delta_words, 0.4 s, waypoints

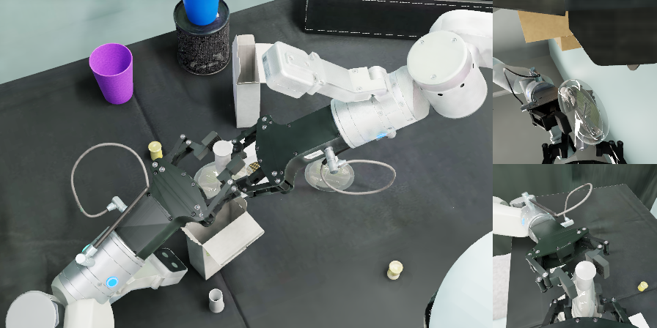R -15 739 451, -85 51 -13, -15 0 99, 28. L -28 700 447, 72 -34 61, -65 0 76, 32. Camera 961, 0 85 53, 100 0 0

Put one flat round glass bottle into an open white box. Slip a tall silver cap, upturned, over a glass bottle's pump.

R right 5 away 1 close 28 L left 27 down 4 near 25 tipnear 5 cw 1 tipright 2 open 1
